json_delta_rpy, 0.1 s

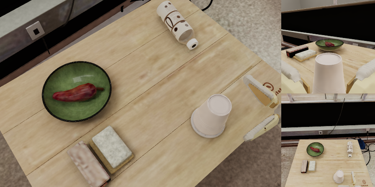R 336 -146 138, 78 63 0, 63 -78 -1, 146. Camera 308 216 704, 35 -30 -89, -65 -76 1

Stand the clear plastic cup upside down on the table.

{"arm": {"position": {"x": 3.2, "y": 2.5, "z": 6.9}}}
